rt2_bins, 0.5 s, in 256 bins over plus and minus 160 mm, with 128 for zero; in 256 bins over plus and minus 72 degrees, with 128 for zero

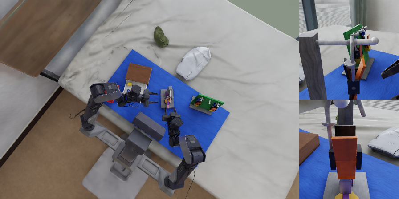R 364 -72 155, 69 48 -54, 57 -82 0, 55. L 366 44 204, 53 -76 -37, -82 -58 0, 49. Camera 208 -14 1204, 13 9 -99, 55 -83 -1

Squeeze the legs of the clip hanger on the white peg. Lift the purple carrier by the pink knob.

0 116 122 113 126 131 128 105 128 128 128 128 128 128 120
